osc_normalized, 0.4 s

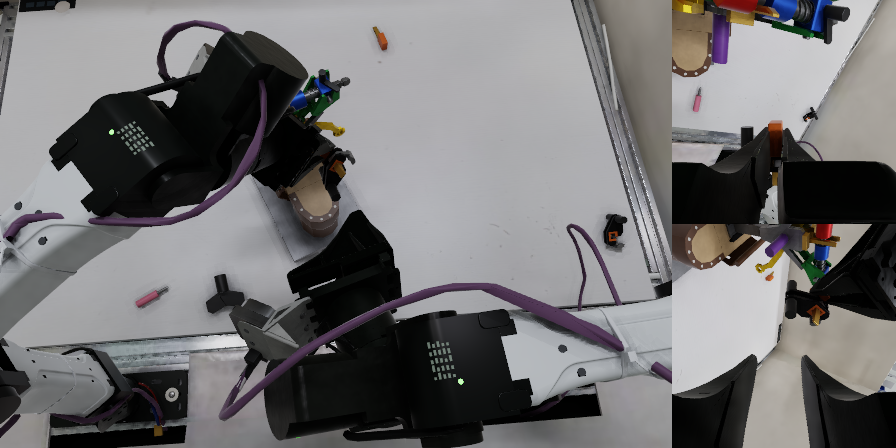R 137 -53 293, 84 28 -46, 45 10 89, 37. L 247 -21 292, 56 -35 -75, 47 -61 64, 11. Camera -30 -28 804, 33 -1 -94, -7 -100 -1

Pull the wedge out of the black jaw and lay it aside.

[0.081, 0.042, -0.043, -0.012, -0.009, 0.030, 0.14, 0.000, 0.000, 0.000, 0.000, 0.004, -0.002, 1.00]
